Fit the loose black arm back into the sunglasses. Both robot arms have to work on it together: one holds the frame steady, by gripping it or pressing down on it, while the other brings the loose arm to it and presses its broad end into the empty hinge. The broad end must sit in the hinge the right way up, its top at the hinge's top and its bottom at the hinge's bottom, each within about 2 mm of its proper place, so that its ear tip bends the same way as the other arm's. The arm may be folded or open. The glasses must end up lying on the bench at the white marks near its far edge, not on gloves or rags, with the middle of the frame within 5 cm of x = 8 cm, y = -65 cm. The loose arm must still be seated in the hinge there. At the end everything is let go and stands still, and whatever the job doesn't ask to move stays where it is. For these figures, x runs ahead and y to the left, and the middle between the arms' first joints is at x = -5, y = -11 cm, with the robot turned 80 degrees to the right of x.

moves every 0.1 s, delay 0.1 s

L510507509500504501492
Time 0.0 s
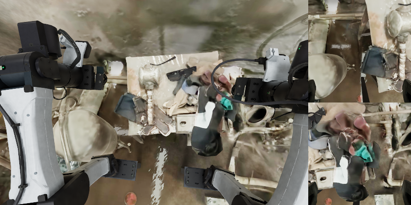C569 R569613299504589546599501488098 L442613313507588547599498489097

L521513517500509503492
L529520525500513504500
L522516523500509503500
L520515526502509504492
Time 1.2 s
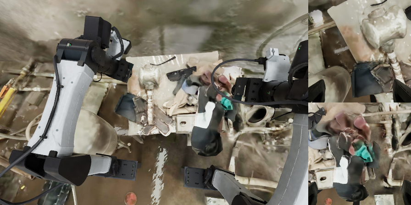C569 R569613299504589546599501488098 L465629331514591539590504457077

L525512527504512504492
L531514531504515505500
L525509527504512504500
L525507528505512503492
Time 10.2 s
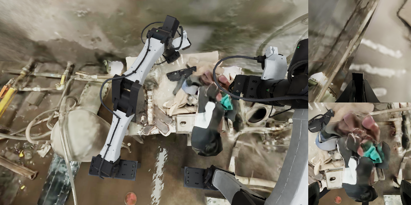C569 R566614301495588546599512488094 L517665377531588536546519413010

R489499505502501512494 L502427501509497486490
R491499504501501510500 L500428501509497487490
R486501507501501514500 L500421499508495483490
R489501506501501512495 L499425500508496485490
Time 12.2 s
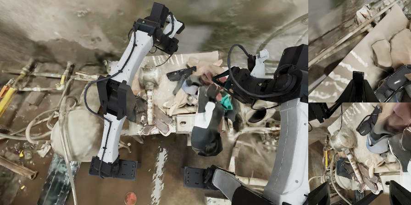C569 R548619311443565551565573480066 L519645368559576528570469436010

R472487518508502531492 L498441458478488476490
R471483517509501530494 L497442463481488477490
R471481517510500530492 L497438469484488477490
R472480517510500530495 L495434473487487477490
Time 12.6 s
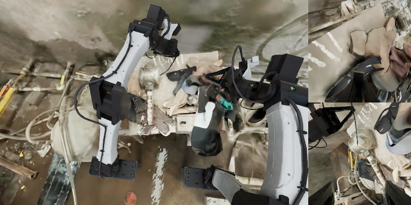C569 R541621315432548555544587479057 L520645358566573515571445455010

R473480518509500530492 L495429477490487476490
R474478518510500529494 L495428478491487476490
R475475518511501528492 L496428479492487476490
R477473517512501526495 L496429479492487476490
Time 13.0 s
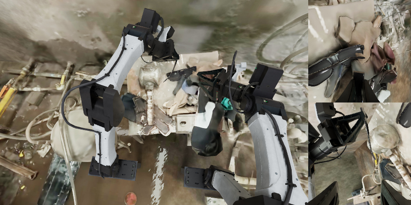C569 R534624320423527558517596477047 L519640351575565512566428479010

R478469517512501523493 L496431479492488476490
R478467518513500521495 L496431479492488476490
R479470519511501517500 L495431480492488476490
R480477520509502514500 L495431480492487476490
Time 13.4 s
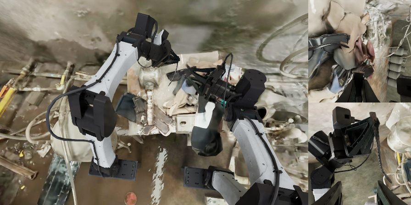C569 R526622324419508559496598481041 L520635344583555511555417503010

R488479514508502509500 L496435486498491480490
R490481513508503505500 L496440492504495485490
R491485512506503503500 L496444497508498489490
R489489513505502502500 L494451496509499492490
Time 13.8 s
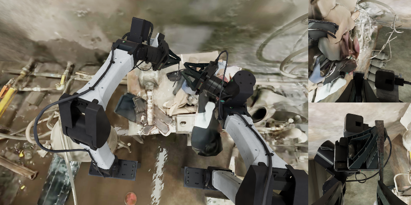C569 R521619328420500559489598485041 L520631342587547513545412516010

R493490511504502501500 L494453495510499493490
R495488511505502500500 L494453495511500494490
R494488510504502500500 L497455492511501494490
R493489511504501500500 L497461492510501495490
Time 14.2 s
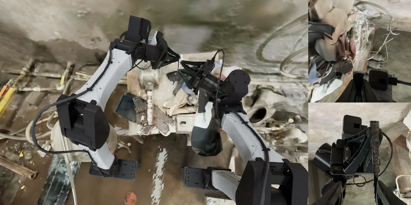C569 R519619330420499560488598485041 L519626342588544515542410514010

R493489511504501500500 L498473496507501497490
R494489511504502500500 L498488499503500499490
R494489510504502500500 L499500503
R495489508504501500500 L499503502
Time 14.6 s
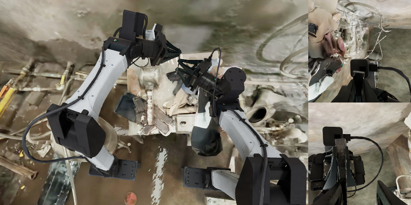C569 R516619331420499560488598485041 L519618340590540517539408508010

R498490507504501500500 L500503502
R499490506504501500500 L500503502
R500490505504501500500 L500504501
R500491505503501500500 L500505501
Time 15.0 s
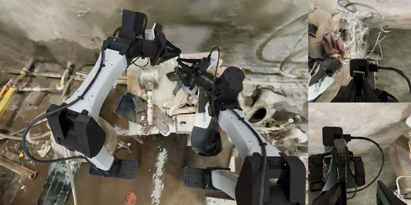C569 R516618332420499560488598486041 L519618340590539517539408508010

R500492505503501500500 L500505501
R500492505 L500505501
R499494503 L500505501
R499495501 L500505502
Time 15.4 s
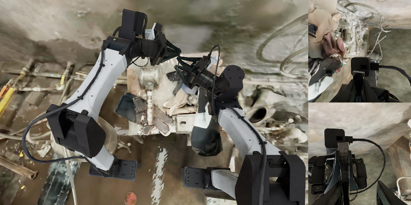C569 R516617333421498561488598487041 L519618340590540517539408508010

R500497500 L500505502
R500498500 L500504501
R500498500
hold
